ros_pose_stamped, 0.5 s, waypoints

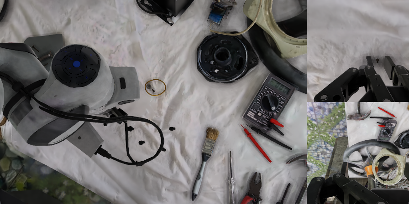R 345 -333 386, 44 0 -90, -1 100 0, 88. L 343 132 13, -1 0 -100, 17 99 0, 25. Camera 250 -46 886, 18 9 -98, 46 -89 0
right_pose: {position: {x: 0.3450, y: -0.3331, z: 0.3857}, orientation: {x: -0.003, y: 0.974, z: 0.000, w: 0.228}}
right_gripper: {position: 0.0884}
left_pose: {position: {x: 0.3433, y: 0.1316, z: 0.0132}, orientation: {x: -0.085, y: -0.996, z: 0.000, w: 0.004}}
left_gripper: {position: 0.0251}

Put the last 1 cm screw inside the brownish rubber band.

left_pose: {position: {x: 0.3447, y: 0.1323, z: 0.0133}, orientation: {x: -0.083, y: -0.997, z: 0.000, w: 0.002}}
left_gripper: {position: 0.0000}
